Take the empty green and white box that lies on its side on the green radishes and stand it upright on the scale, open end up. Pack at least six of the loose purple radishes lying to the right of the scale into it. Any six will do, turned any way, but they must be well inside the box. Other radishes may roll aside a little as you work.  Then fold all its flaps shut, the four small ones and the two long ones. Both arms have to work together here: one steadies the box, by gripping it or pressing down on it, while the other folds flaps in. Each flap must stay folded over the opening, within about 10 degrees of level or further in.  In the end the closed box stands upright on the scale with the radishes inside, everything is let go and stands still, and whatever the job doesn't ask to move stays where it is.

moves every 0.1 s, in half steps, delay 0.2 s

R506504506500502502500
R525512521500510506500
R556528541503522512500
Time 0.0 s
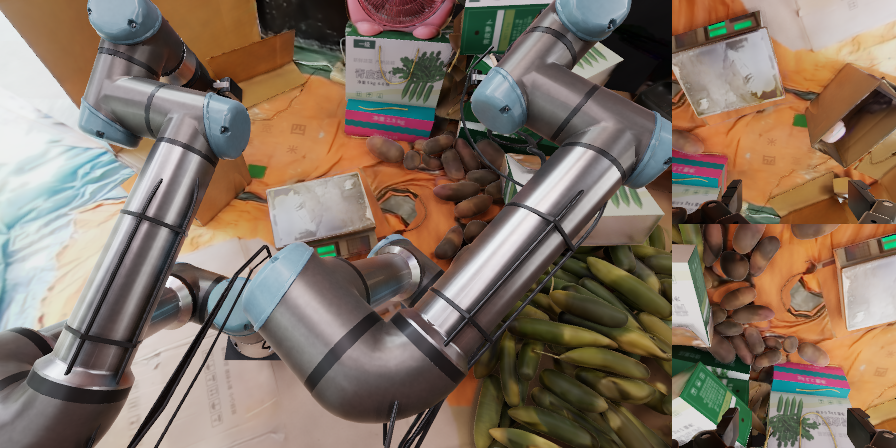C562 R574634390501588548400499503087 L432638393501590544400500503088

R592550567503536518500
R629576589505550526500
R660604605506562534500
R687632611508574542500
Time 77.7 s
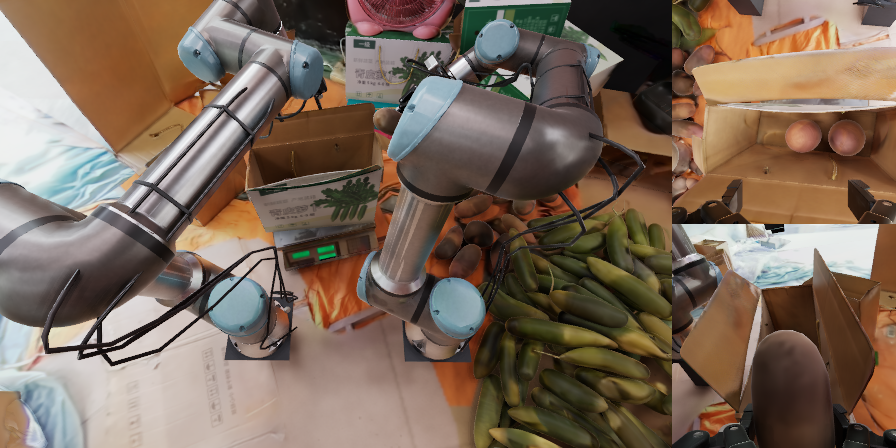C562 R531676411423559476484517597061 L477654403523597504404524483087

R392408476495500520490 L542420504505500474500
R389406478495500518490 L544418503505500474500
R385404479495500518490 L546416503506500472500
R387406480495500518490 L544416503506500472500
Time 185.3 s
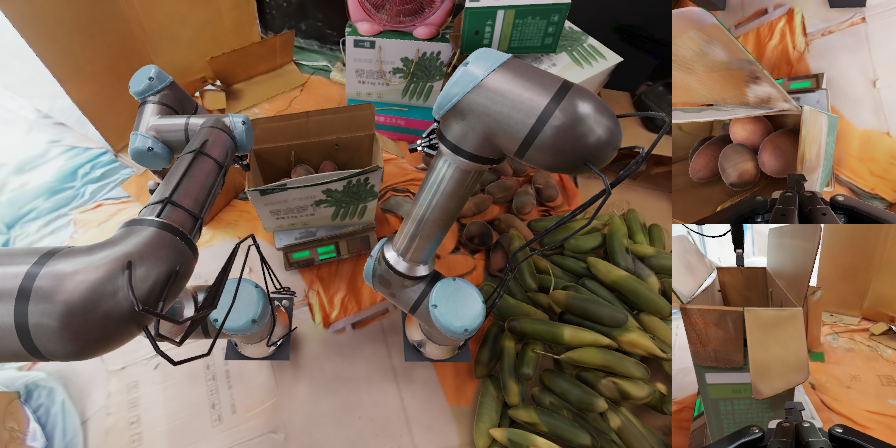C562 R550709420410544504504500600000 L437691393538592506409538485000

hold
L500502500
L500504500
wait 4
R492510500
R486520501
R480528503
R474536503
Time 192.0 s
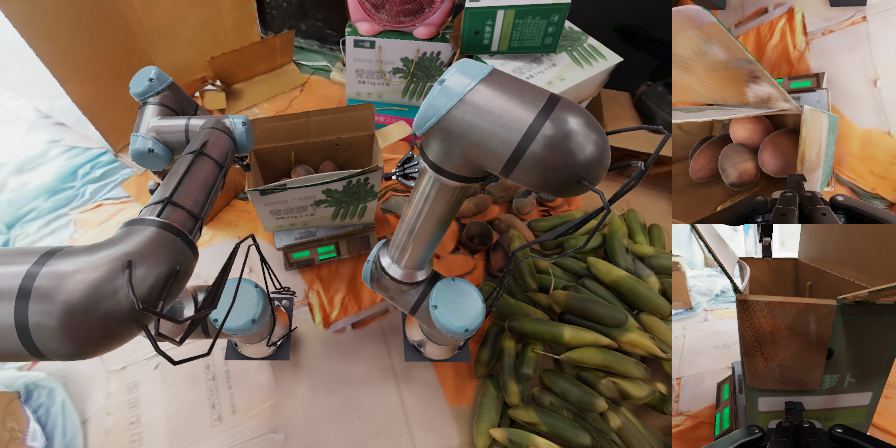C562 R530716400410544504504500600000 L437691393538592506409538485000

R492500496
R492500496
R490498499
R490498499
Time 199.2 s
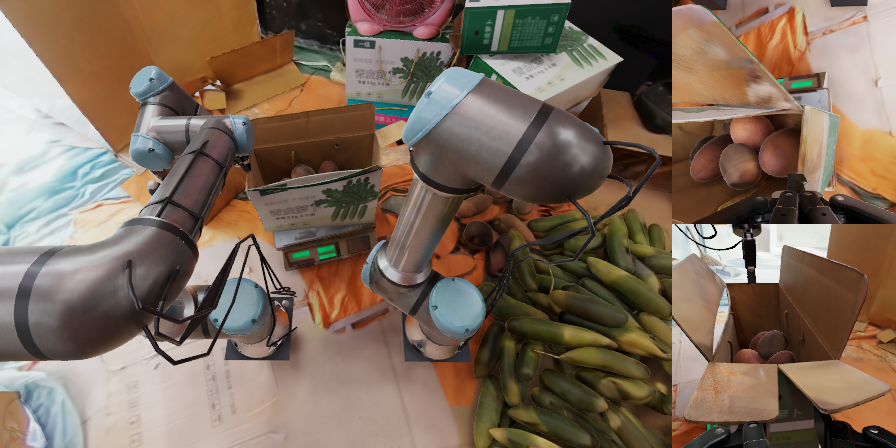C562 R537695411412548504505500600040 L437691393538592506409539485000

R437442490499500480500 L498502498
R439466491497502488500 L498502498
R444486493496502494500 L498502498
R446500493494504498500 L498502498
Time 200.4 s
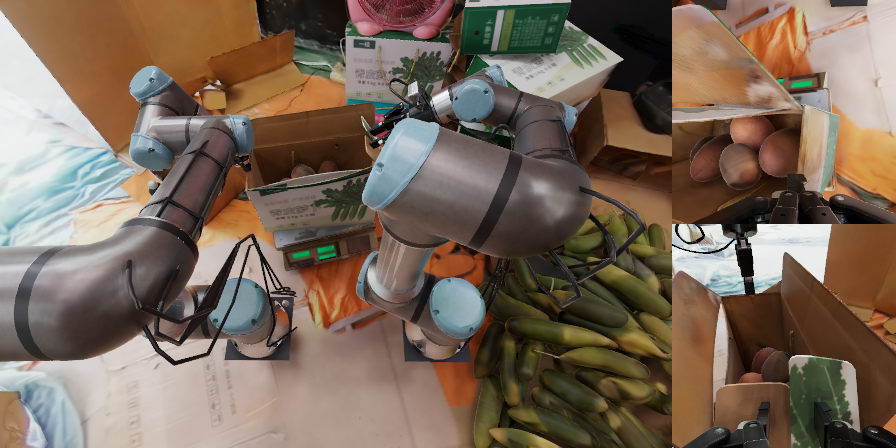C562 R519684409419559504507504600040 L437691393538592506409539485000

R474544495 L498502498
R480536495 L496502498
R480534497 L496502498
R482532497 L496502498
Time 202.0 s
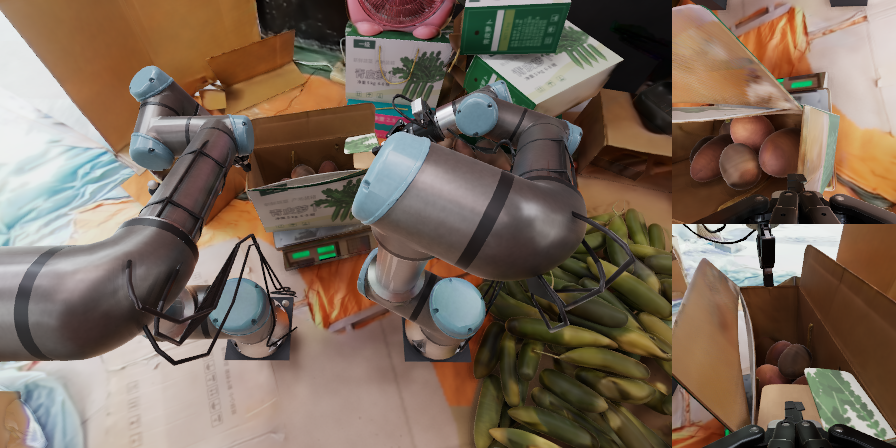C562 R521687399419559504505500600000 L437691393538592506409539485000

R509504483 L498502498
R509504485 L498502498
R507502486 L498502498
R505502490 L496502498
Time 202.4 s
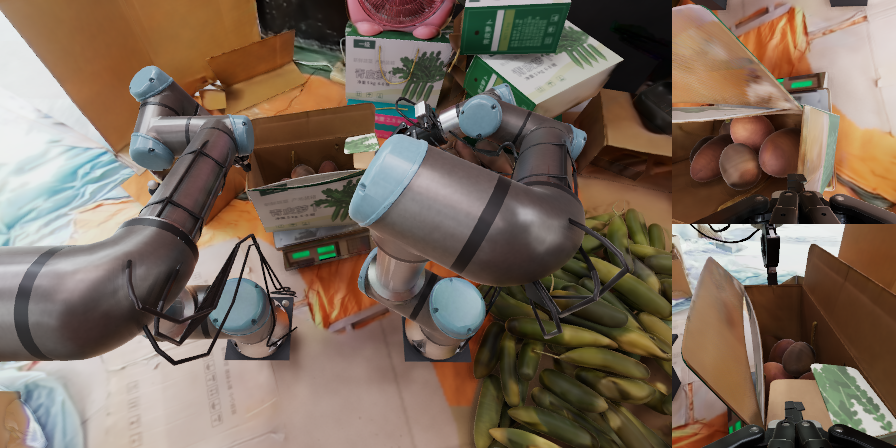C562 R523687397419559504505500600000 L437691393538592506409539485000

R504504492 L496502498
R502506496 L496502498
R500508496 L498502498
R500510498 L498502498
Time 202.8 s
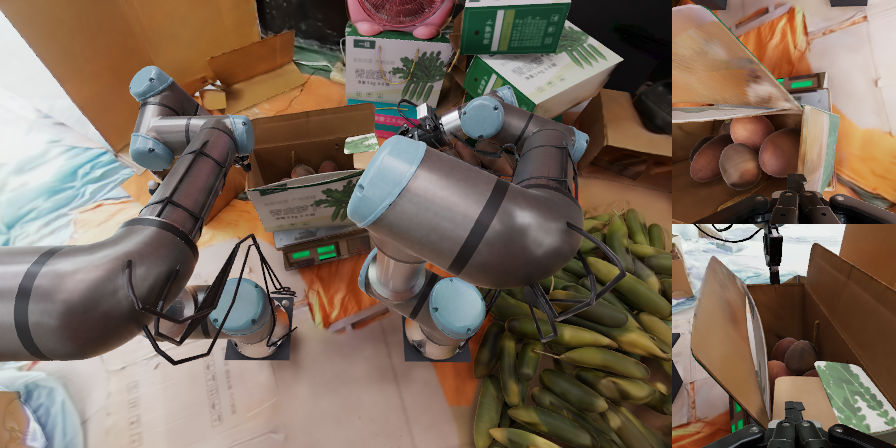C562 R524687396419559504505500600000 L437691393538592506409539485000

R500510498 L498502498
R500512500 L498502498
R500512500 L498502498
R498510500 L498502498
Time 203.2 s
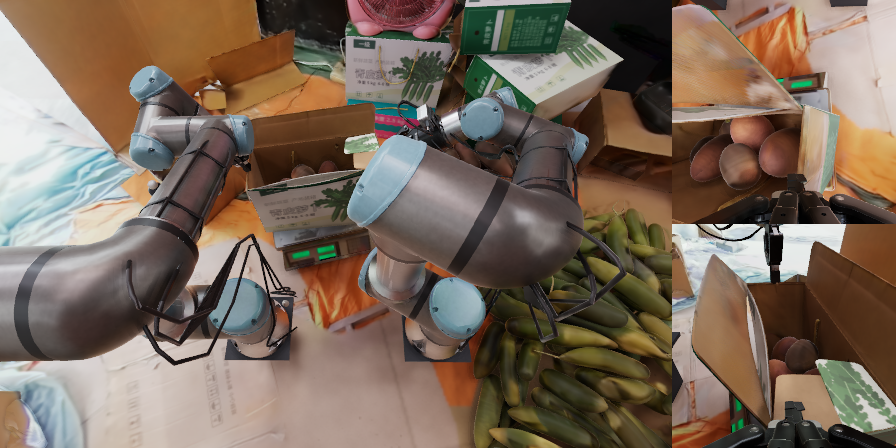C562 R524688396419559504505500600000 L437691393538592506409539485000

R498510498 L498502498
R498510498 L496502498
R498510498 L496502498
R498510498 L496502498
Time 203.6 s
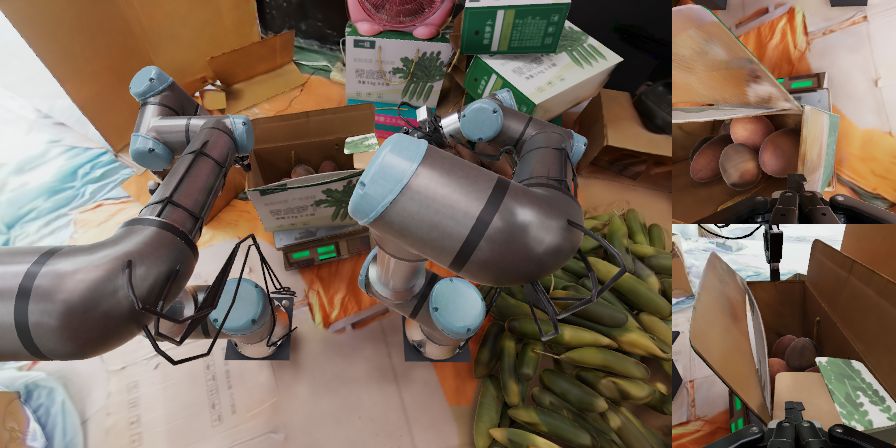C562 R524689396419559504505500600000 L437691393538592506409539485000

R498510500 L498502498
R500508500 L498502498
R500506500 L498502498
R498504500 L498502498
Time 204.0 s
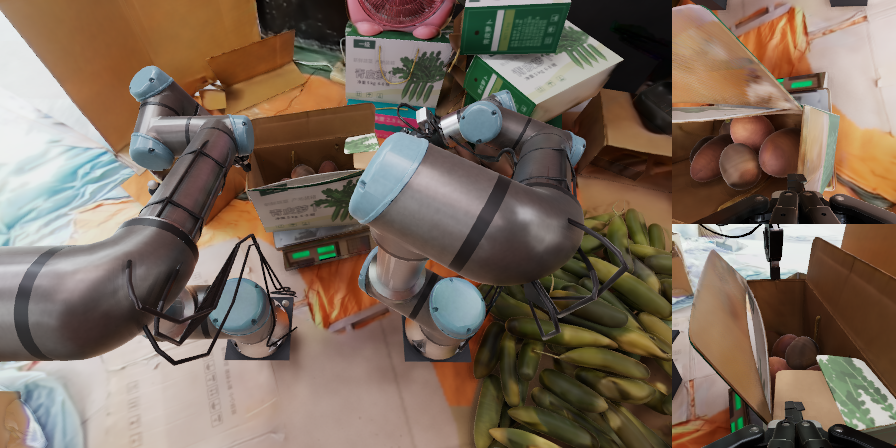C562 R524690396419559504505500600000 L437691393538592506409539485000

R498504498 L498502498
L498502498
L498502498
L496502498
L496502498
L498502498
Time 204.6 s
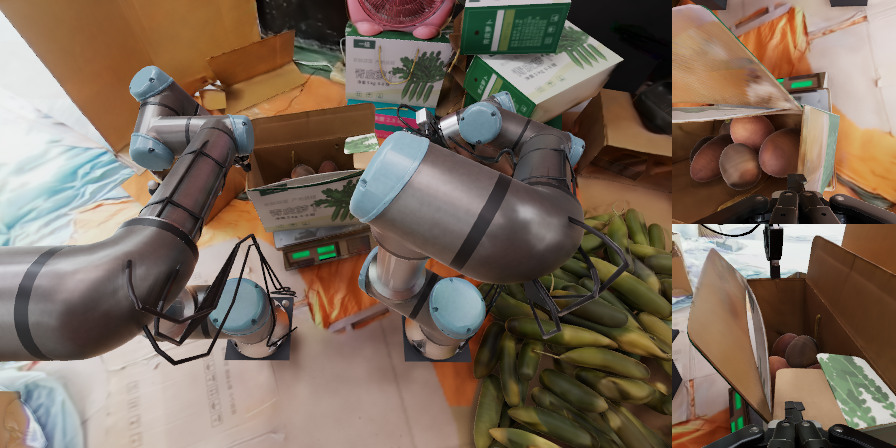C562 R524690396419559504505500600000 L437691393538592506409539485000

L498502498
L498502498
R500500502 L498502498
R500502502 L498502498
L498502498
L496502498
L496502498
L496502498
L498502498
L498502498
L498502498
L498502498
R500502500 L498502498
R500504500 L498502498
R500504500 L498502498
L496502498
L496502498
L498502498
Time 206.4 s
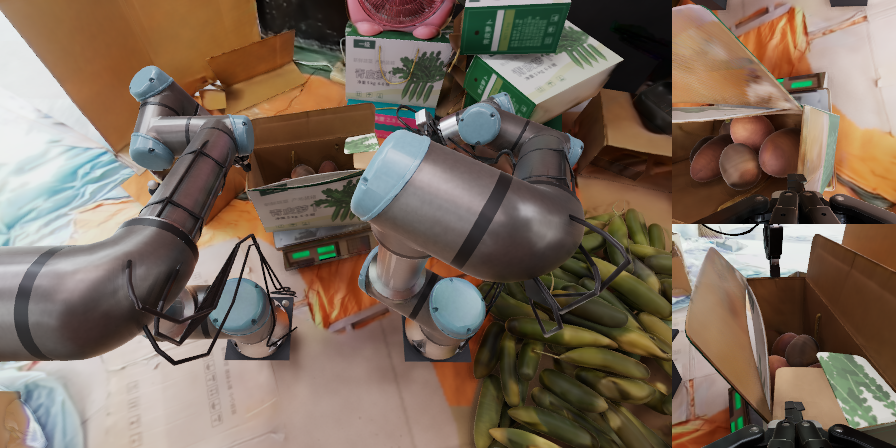C562 R523691396419559504505500600000 L437691393538592506409539485000

L498502498
L498502498
L496502498
L496502498
R502502498 L496502498
L496502498
L496502498
L496502498
L496502498
L496502498
L496502498
L496504498
L496502498
L496502498
L488486497498498502500
L482468495498496500500
L455450491494492498500
L437432492494490494500
L427432490494488492500
L425436488494488492500
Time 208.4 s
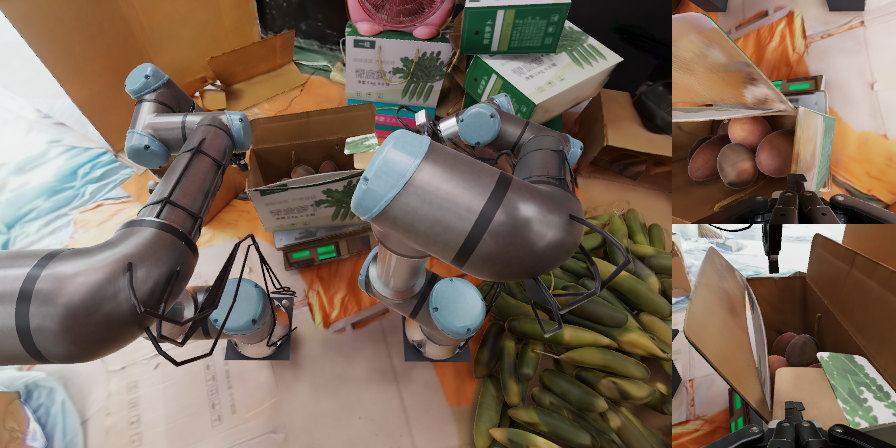C562 R523691396419559504505500600000 L435689392538592505409538483000

L443454491496490494500
L464468494498494496500
L480480497
L490488501
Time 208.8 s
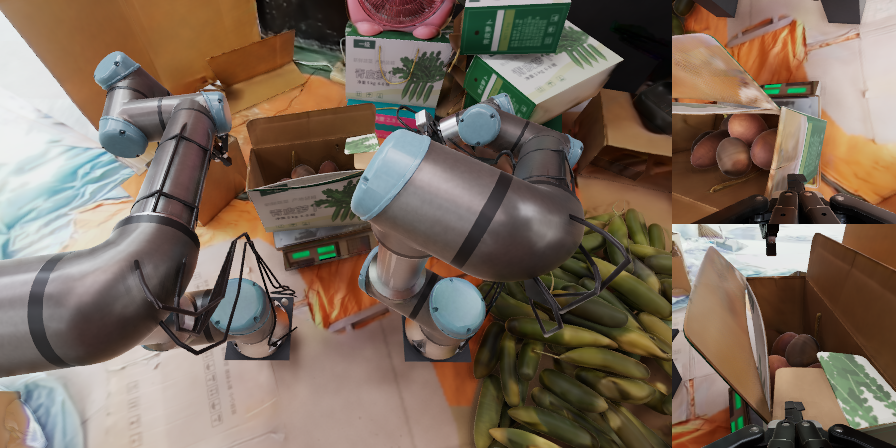C562 R524691396419559504505500600000 L427682391540591504411540478000

L496492502
L498496502
hold
hold
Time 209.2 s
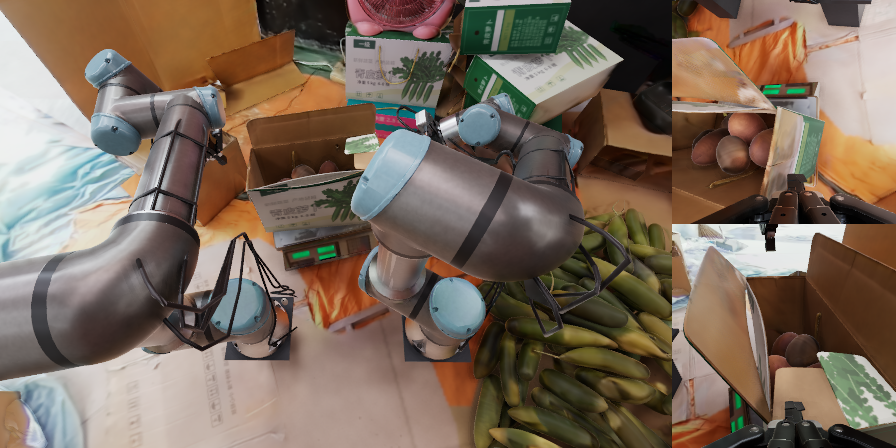C562 R524691396419559504505500600000 L425681391541591505412541477000

hold
L500502502498498498500
L502510506496492496500
L505520514493480490500
L507534524489468485500
L508550532485456479500
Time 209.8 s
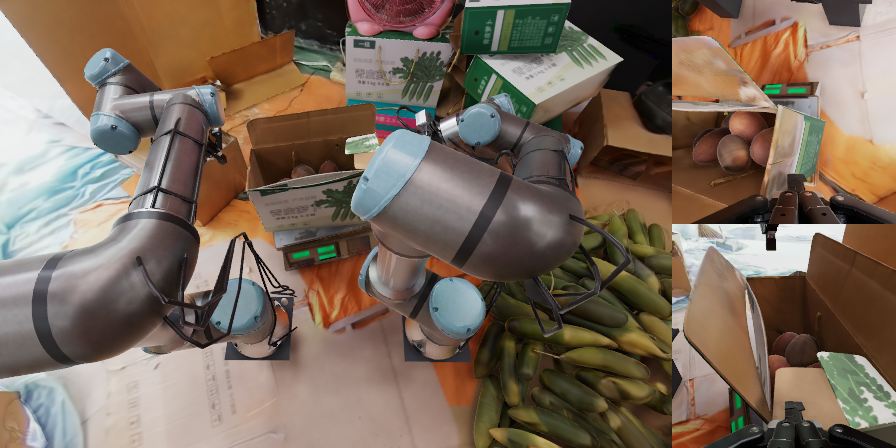C562 R524691396419559503505500600000 L425680391541591505412541476000

L510564537480444473500
L510576541474434467500
L511584543470424462500
L511590543465418456500
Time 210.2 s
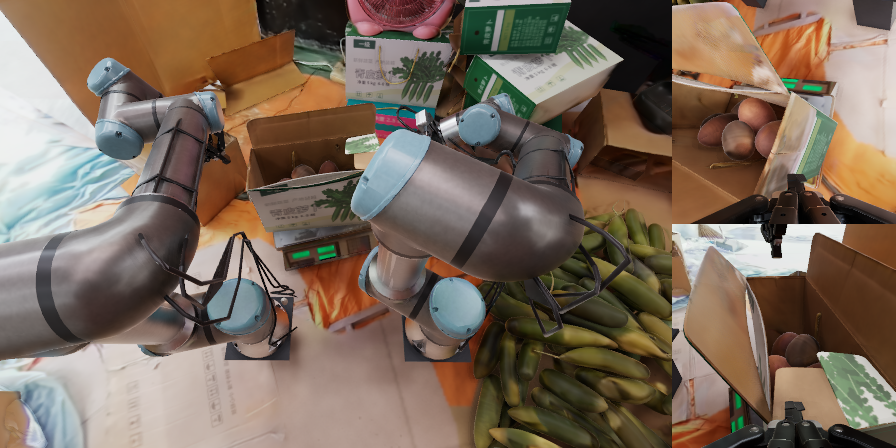C562 R524691396419559503505500600000 L426685395548588507421546459000

L508592540461414450500
L508592534457412446500
L506590528453412443500
L503584520451414441500
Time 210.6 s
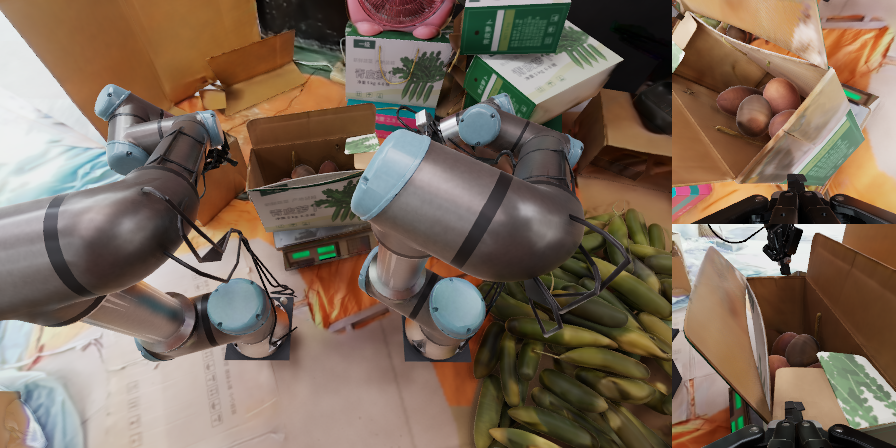C562 R524691396419559504505500600000 L427696401559580514448550431000

L503578512448416439500
L502570502448422439500
L502562496448428439500
L501554488451434441500
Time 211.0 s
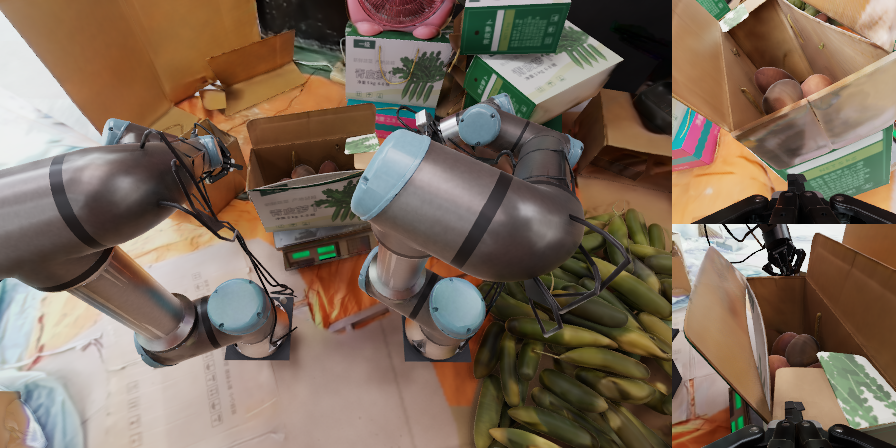C562 R524691396419559504505500600000 L427706404570567523490542410000

L501544484455442443500
L499536482459450448500
L499528482465458454500
L499520484472468464500
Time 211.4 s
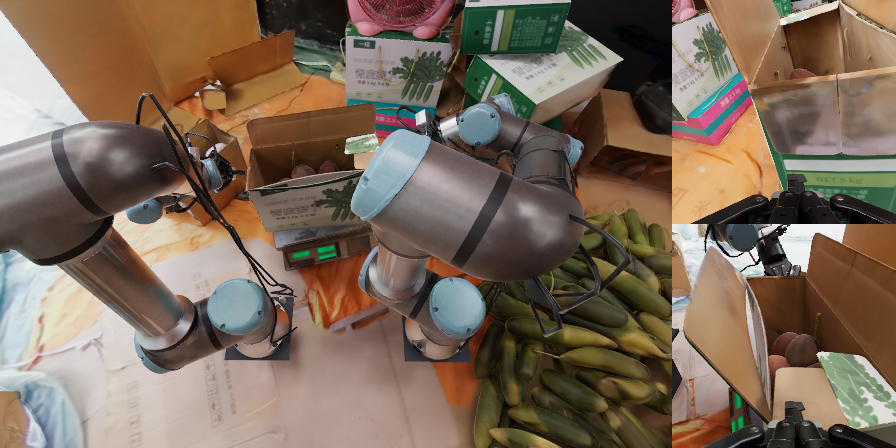C562 R524691396419559504505500600000 L427713403578554532524521405000

L501514486478476473500
L501510490487486483500
L502506492491492490500
L502504494496496494500
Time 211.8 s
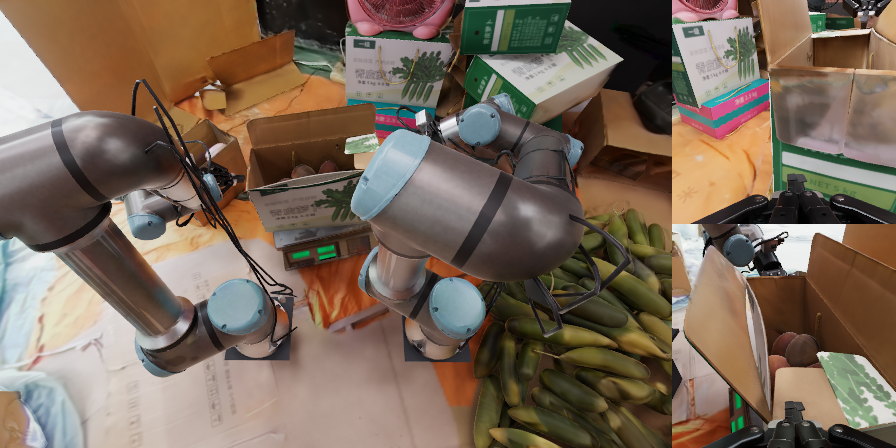C562 R524691396419559504505500600000 L427715402581546538540504409000

L502502496
L502502496
hold
hold
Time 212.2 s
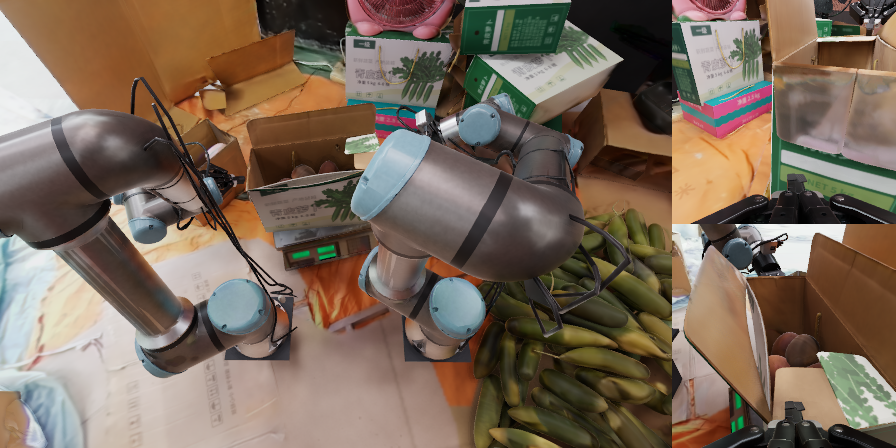C562 R524691396419559504505500600000 L427716401581544539543500410000

hold
R500502502
R500504502
R500504502
R500504500
hold
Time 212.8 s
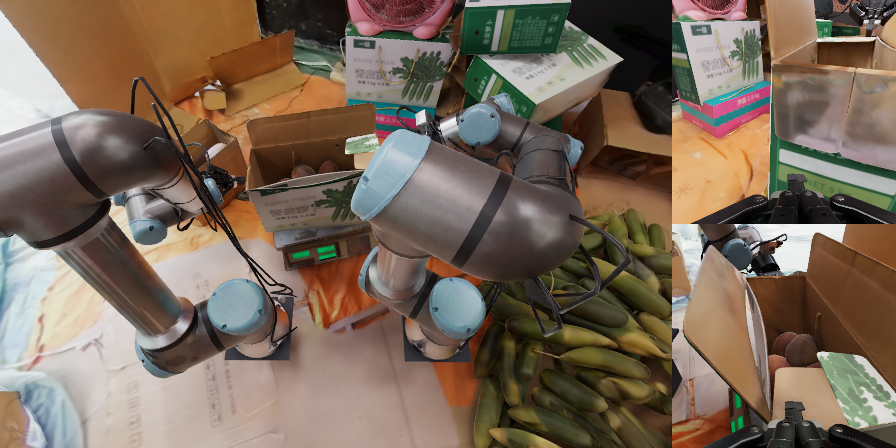C562 R524691396419559504505500600000 L427716401581544539543500410000

hold
R498504498
R498504498
R498504498
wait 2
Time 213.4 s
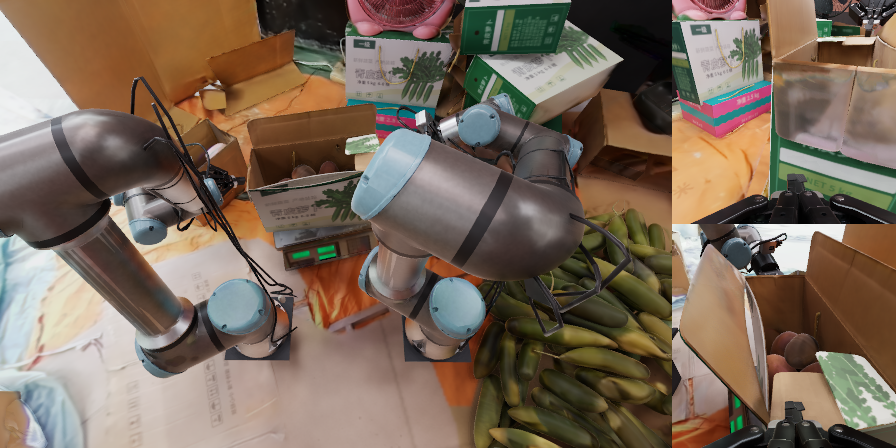C562 R524692396419559504505500600000 L427716401581544538543500410000

hold
hold
R500504500
R500504500
R500504498
R500504498
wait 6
L506500500
L512500501
L518500501
L522500499
L522502499
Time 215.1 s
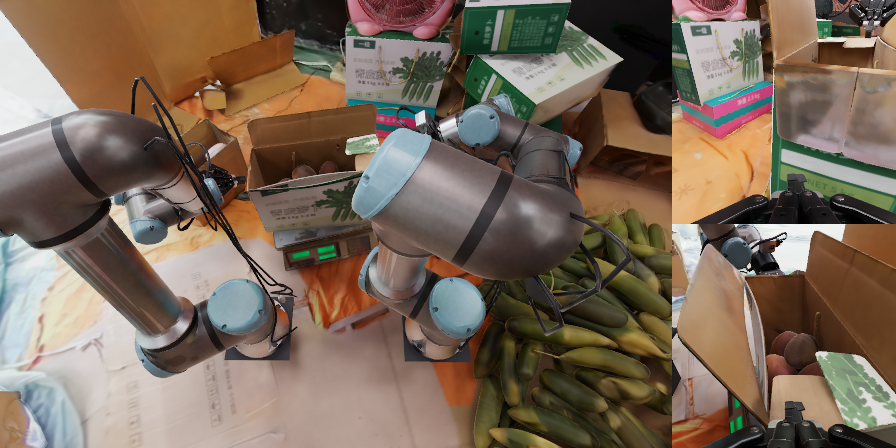C562 R524692396419559504505500600000 L428715401581544539543500410000

L520502497
L518502497
L516502497
L516502497
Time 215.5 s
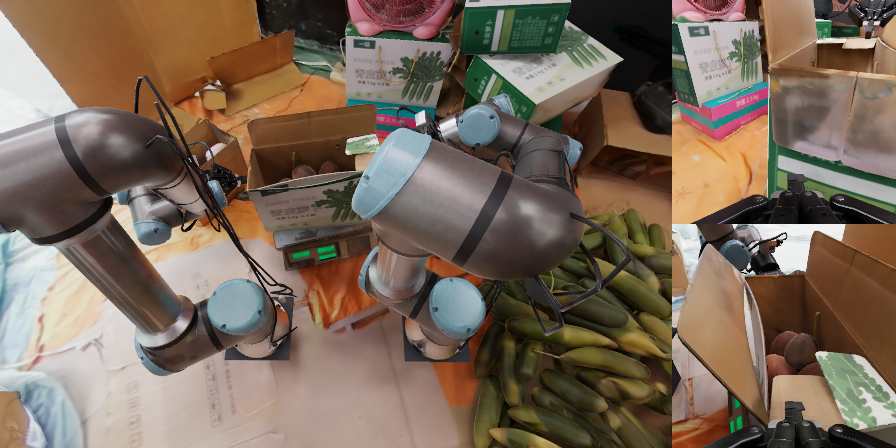C562 R524692396419559504505500600000 L430715401581544539543500410000

L514502497
L512502497
L510502499
L510502499
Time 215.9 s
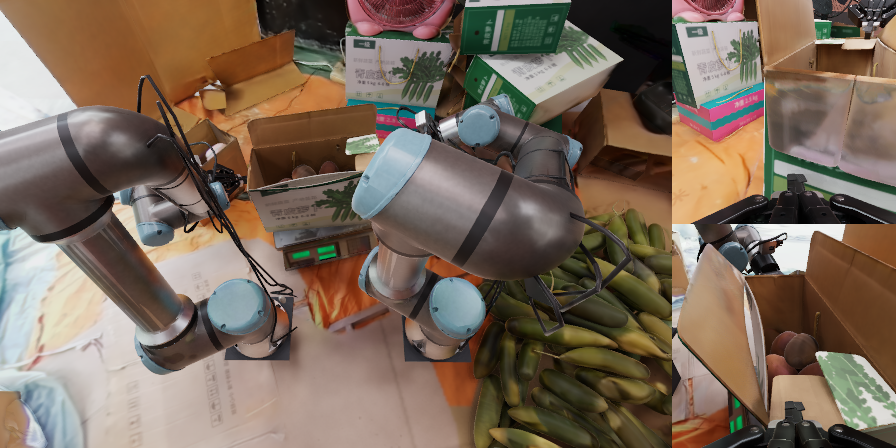C562 R524692396419559504505500600000 L432715401581544539543500410000

L508502500
L508502500
L508502500
L508502500
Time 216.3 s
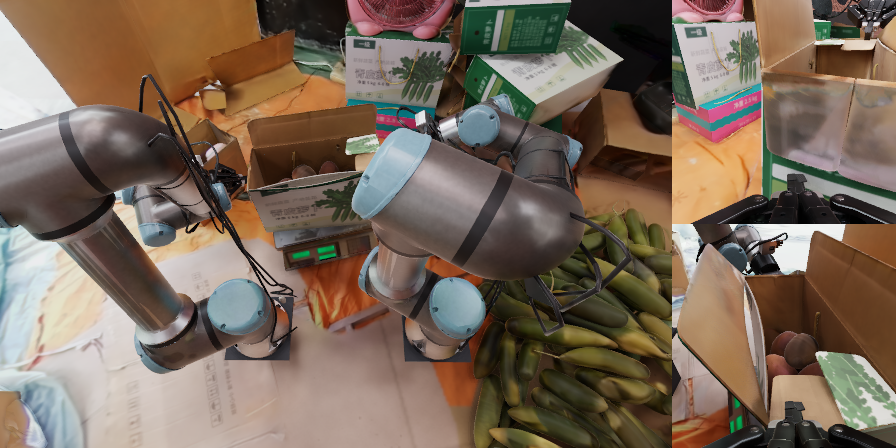C562 R524692396419559504505500600000 L433715401581544539543500410000

L510502499
L510504499
L510504499
L508502500
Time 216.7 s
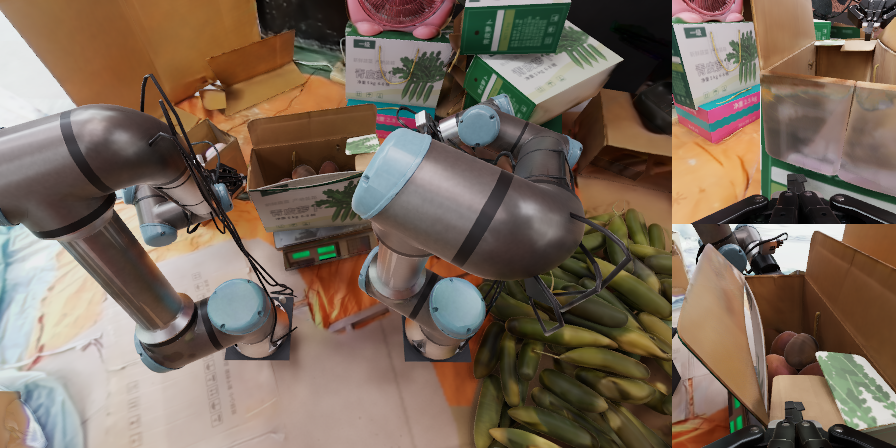C562 R524692396419559504505500600000 L434715401581544539543500410000

L508502500
L506500500
L504502498
hold
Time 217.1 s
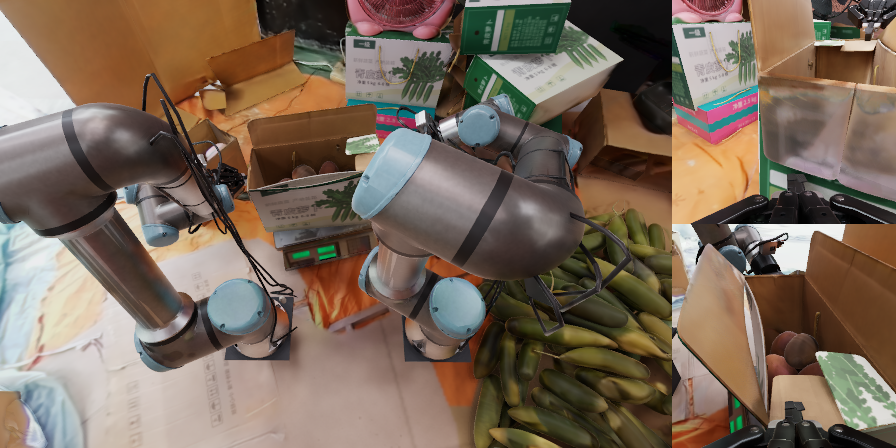C562 R524692396419559504505500600000 L435715402581544539543500410000

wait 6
L502500502
L504500502
hold
hold
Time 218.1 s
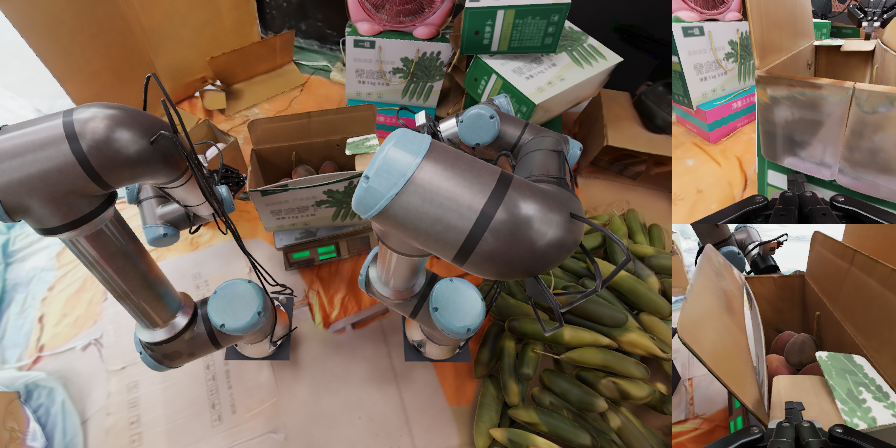C562 R524692396419559504505500600000 L436715401581544539543500410000

hold
hold
hold
hold
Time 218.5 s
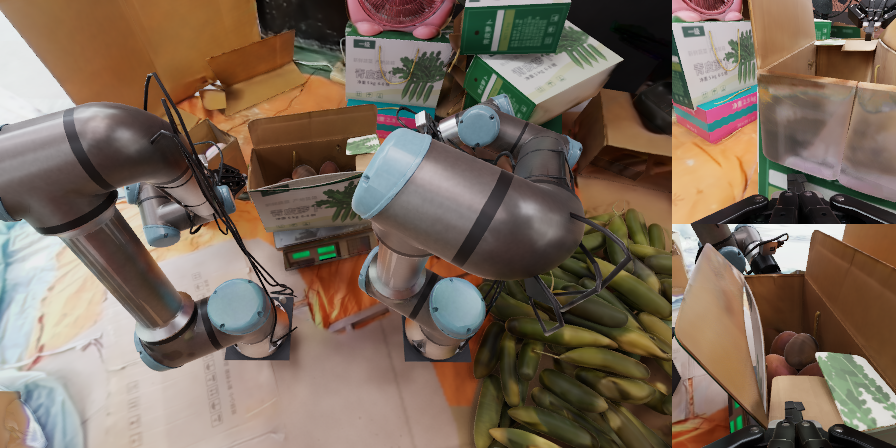C562 R524692396419559504505500600000 L436715401581544539543500410000

R500504498
R500504498
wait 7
R498502500
R498500500
hold
hold
hold
hold
L500492498
L500484496
L502478496
L500474498
L500478500
L500484500
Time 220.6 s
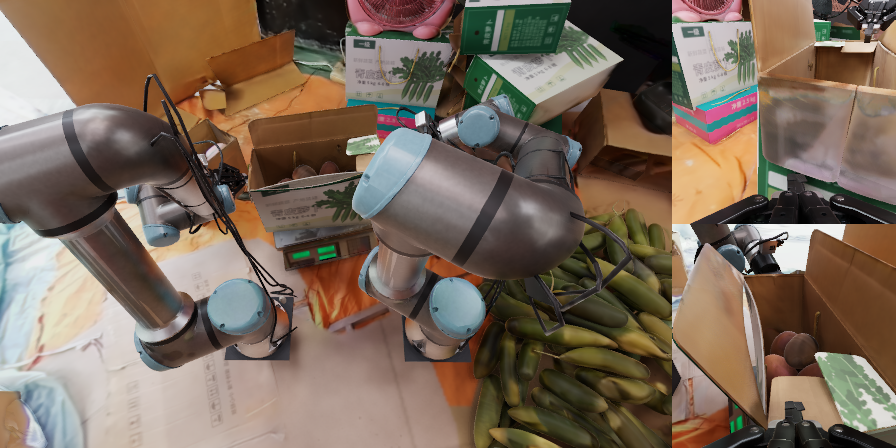C562 R524692396419559504505500600000 L436714401581544538543500410000

L488486501
L476486501
L474486501
L466482504
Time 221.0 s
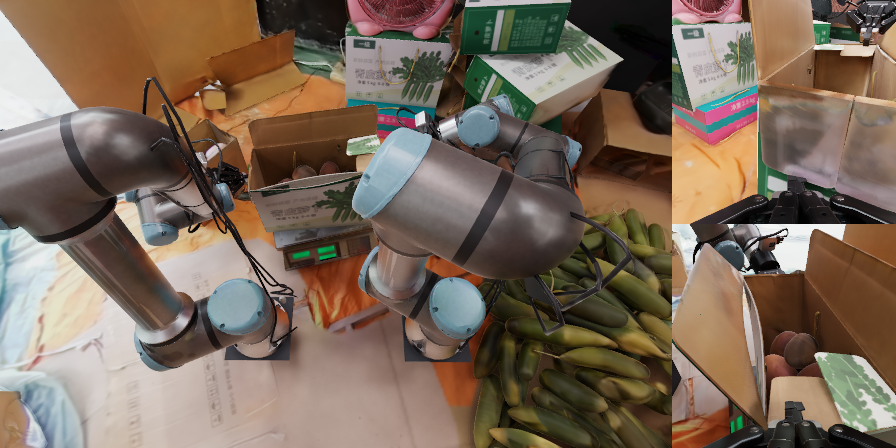C562 R524692396419559504505500600000 L436713401581544538543499410000

L464480504
L468480504
L464474504
L462470502
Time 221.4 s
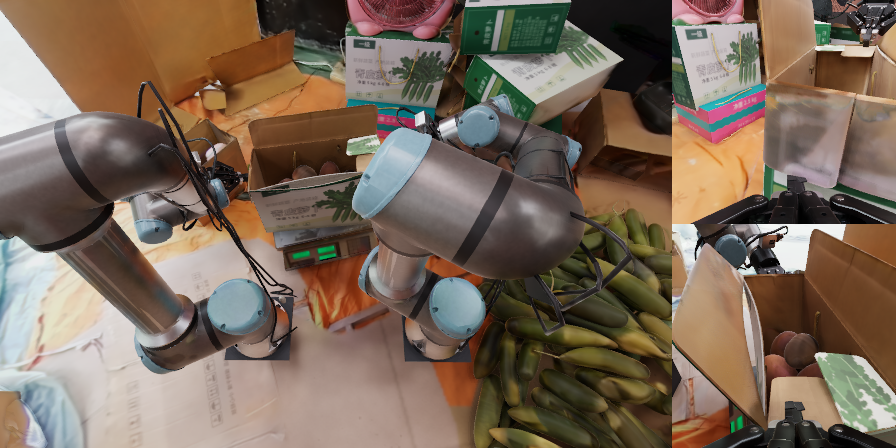C562 R523692396419559503505500600000 L432711401581544538543499410000

L460462502
L458458502
L460452502
L464448502
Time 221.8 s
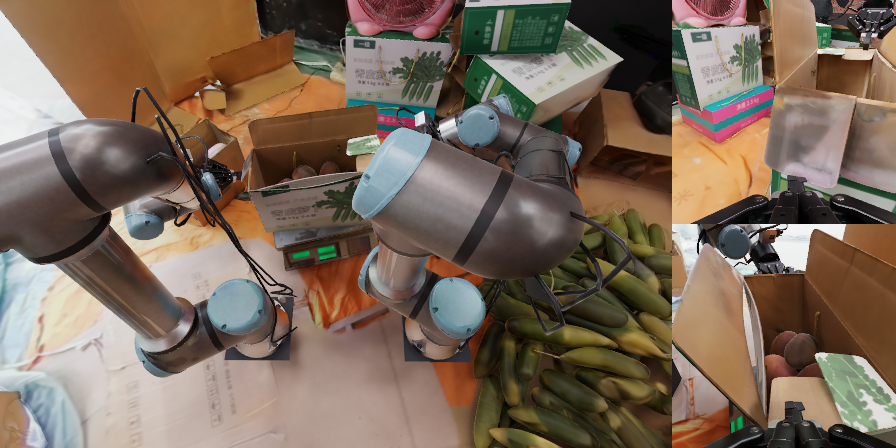C562 R523692396419559503505500600000 L428709401581544538543499410000

L468462494
L471476484
L479496477
L486514473
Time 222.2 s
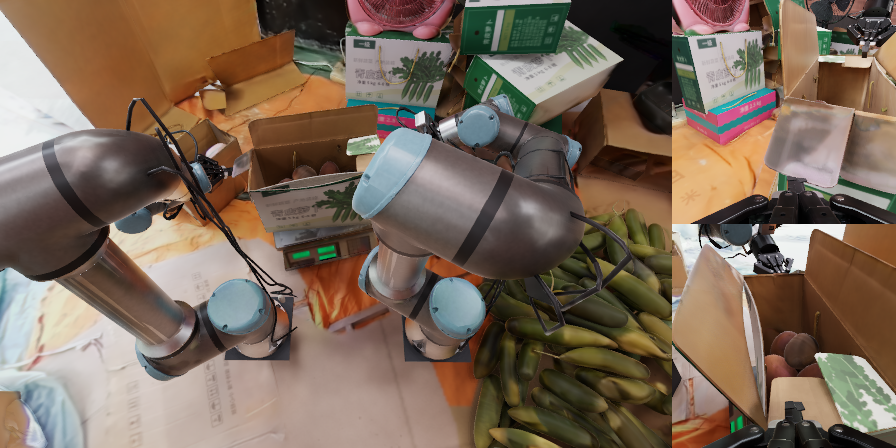C562 R523692396419559503505500600000 L424704400581544538543499410000

L492524472
L496532470
L498536470
L498534472
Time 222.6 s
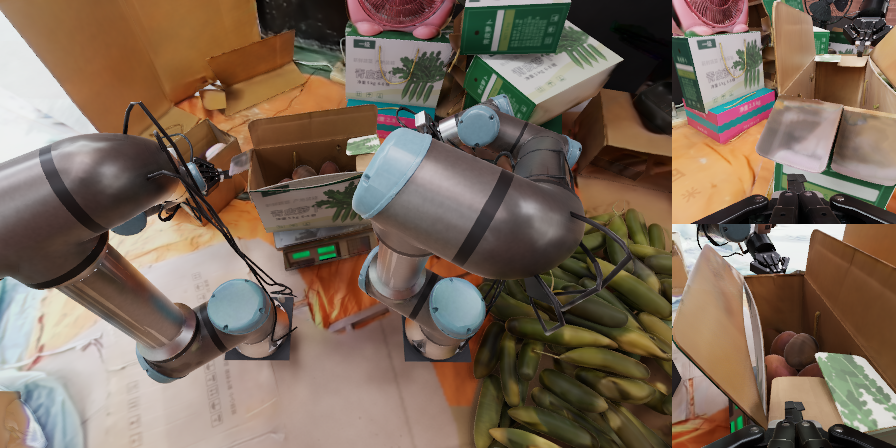C562 R523692396419559503505500600000 L422705398581544538543500410000

L508528471
L516524471
L524520471
L530518470
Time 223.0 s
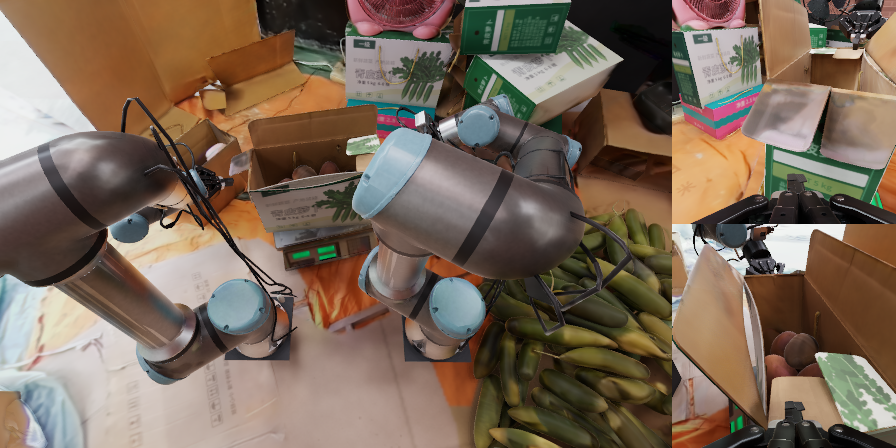C562 R523692396419559503505500600000 L422709394581544538543500410000

L532516470
L534514470
L534514470
L534514470
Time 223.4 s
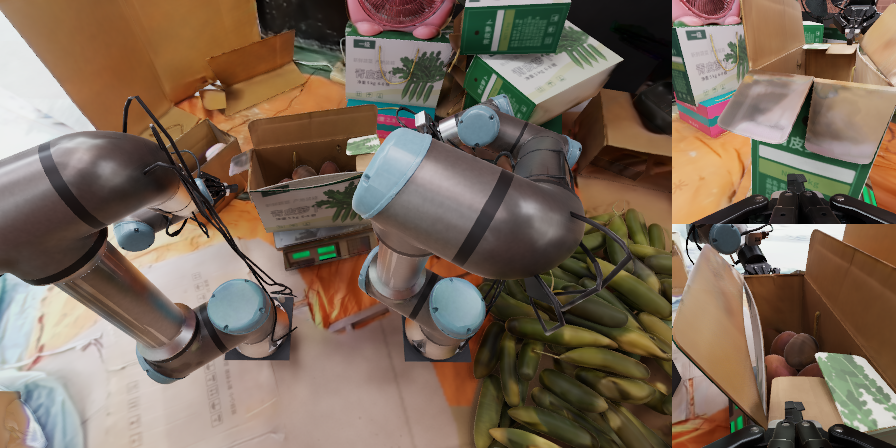C562 R523692396419559503505500600000 L425711390581544538543500410000

L534514470
L534514470
L534514468
L534514468
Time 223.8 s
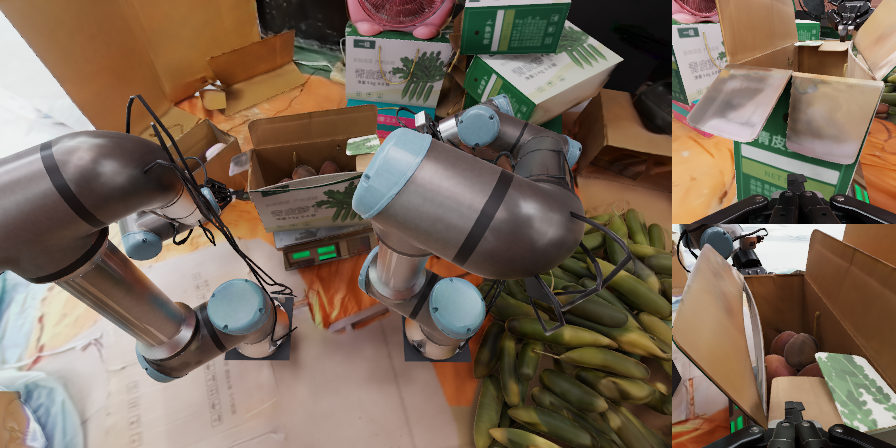C562 R523692396419559503505500600000 L429713387581544538543500410000

L535510478
L535504488
L530500494
L524496499
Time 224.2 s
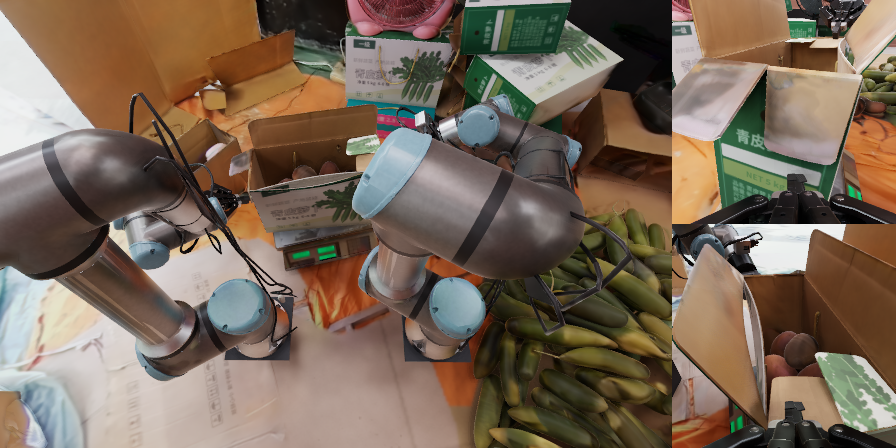C562 R523692396419559504505500600000 L433715383581544538543500410000

L516490499
L508484502
L504480500
L502476502
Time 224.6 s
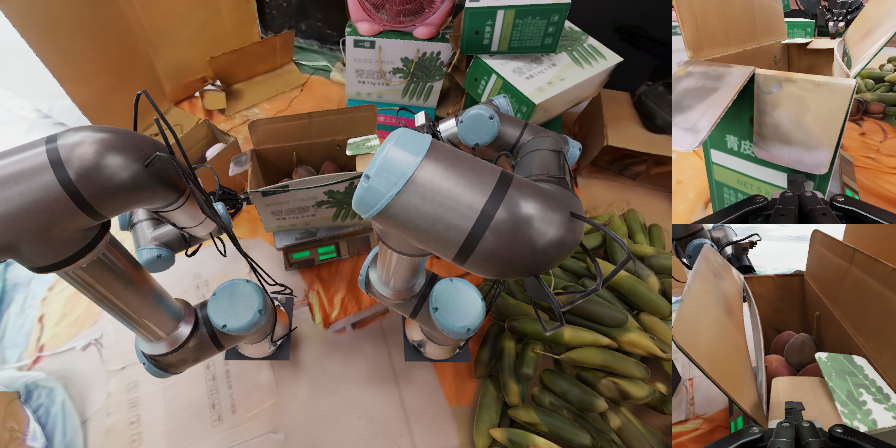C562 R523692396419559504505500600000 L436715383581544538543500410000

L502480500
L500484502
L488486501
L476486501
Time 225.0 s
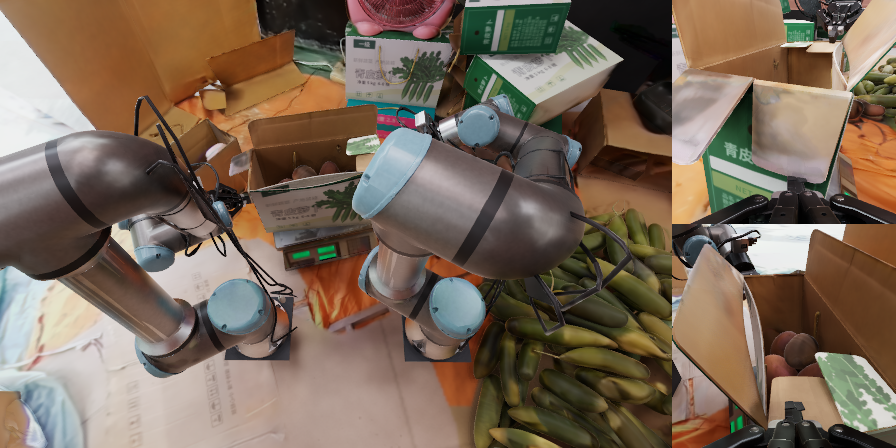C562 R523692396419559504505500600000 L437713383581544538543500410000

L472486502
L466484502
L464482502
L466482502
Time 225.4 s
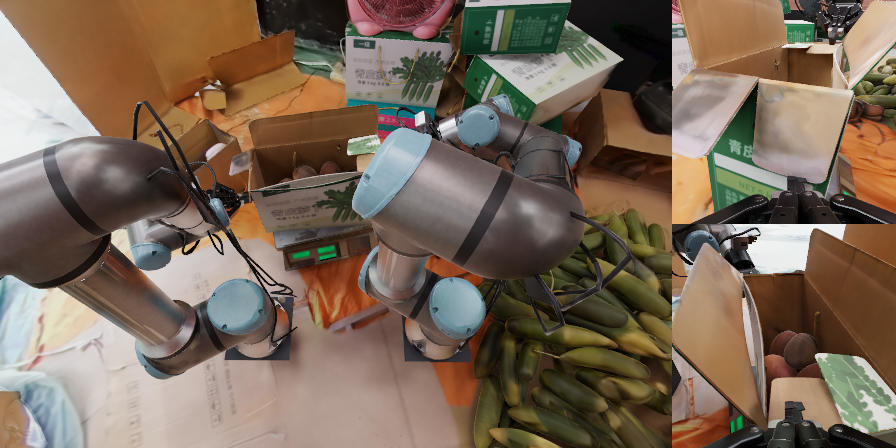C562 R523692396419559504505500600000 L435712382581544538543499410000

L462476500
L458472500
L456464501
L456460501
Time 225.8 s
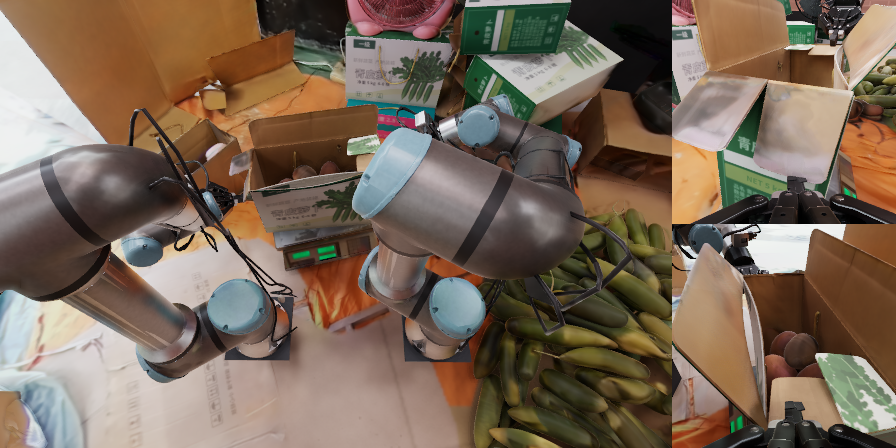C562 R523692396419559504505500600000 L431711382581544538543499410000

L458454500
L462450500
L472460500
L480470499
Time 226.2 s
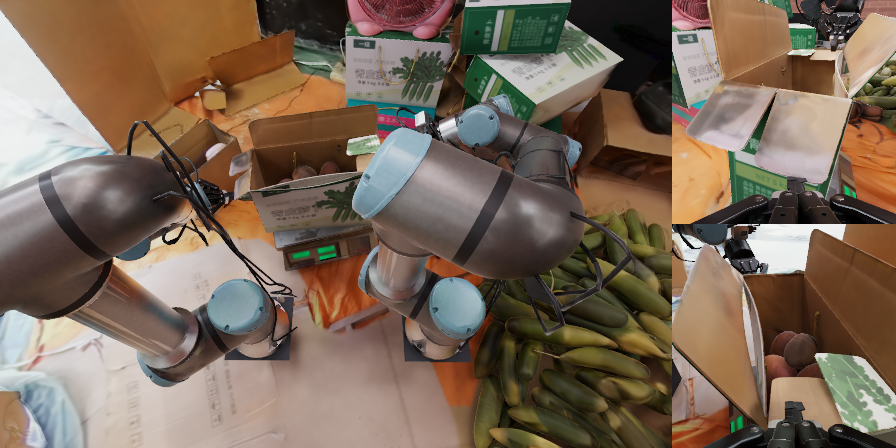C562 R523692396419559503505500600000 L426707382581544538543499410000

L488482501
L492488500
L496492502
L496494502
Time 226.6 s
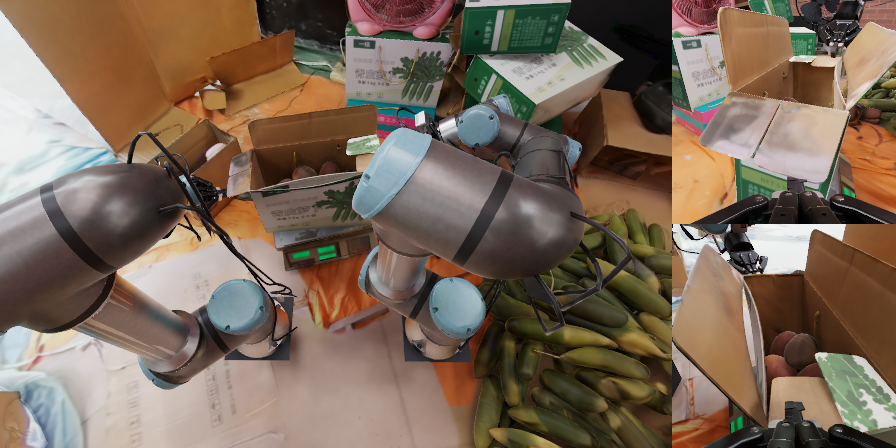C562 R523692396419559503505500600000 L423703382581544538543499410000

L498496502
hold
hold
hold
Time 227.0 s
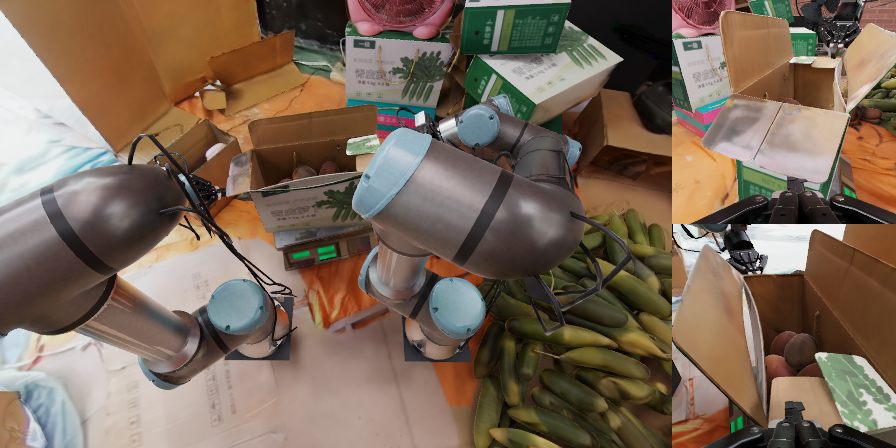C562 R523692396419559503505500600000 L423702382581544538543500410000

hold
hold
R500502500
R500504500
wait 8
R502500498
hold
hold
hold
hold
hold
hold
R500502500
hold
hold
hold
hold
L492504502500498500540
L484508505500498500540
L479510515500498500540
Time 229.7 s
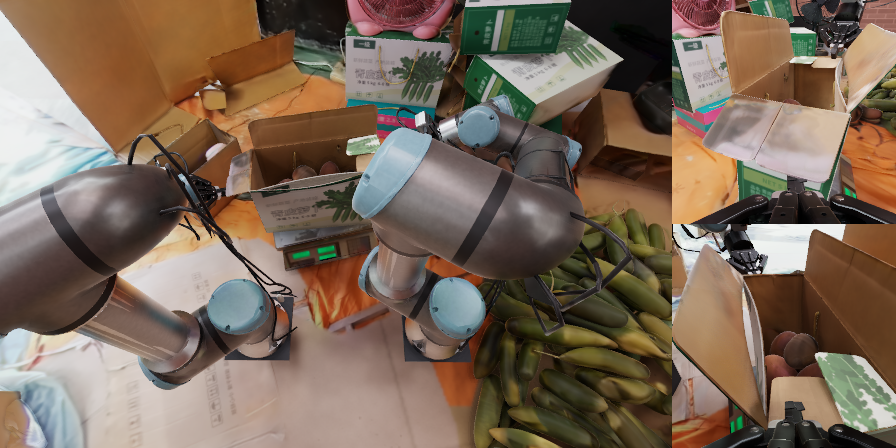C562 R524692396419559504505500600000 L423702382581544538543500410000

L478510527500500500540
L478510535500500500528
L478510541500500500514
L478510543
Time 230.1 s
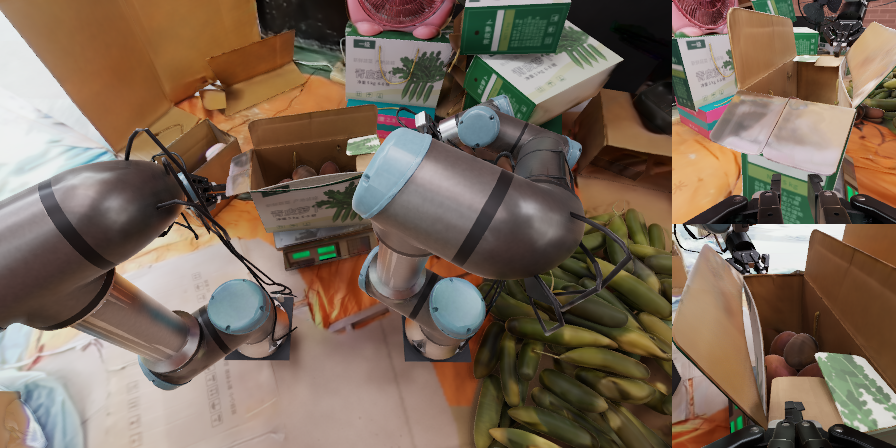C562 R524692396419559504505500600000 L421703383581544539543500410033

L484506535
L501508526
L517510519
L531512514
